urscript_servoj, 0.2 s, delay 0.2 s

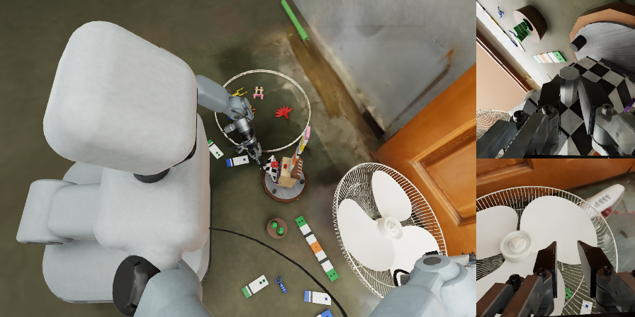R joints -109 -57 64 90 149 -27 22, 668 -201 553, 57 9 -82, 16 -99 0, 21. L joints 86 -41 -14 -79 124 -15 -46, 283 239 126, 39 -76 -52, 35 64 -68, 16. Camera 159 -190 1290, 1 38 -93, 100 -3 0
servoj([-1.9089, -0.9967, 1.1240, 1.5675, 2.5923, -0.4728, 0.3809]) # right
rq_move(203) # right
servoj([1.5018, -0.7162, -0.2525, -1.3712, 2.1587, -0.2593, -0.8084]) # left
rq_move(216) # left

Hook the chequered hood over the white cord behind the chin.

rq_move(205) # right
servoj([1.4668, -0.6789, -0.2565, -1.4410, 2.1150, -0.4484, -0.7291]) # left
rq_move(255) # left
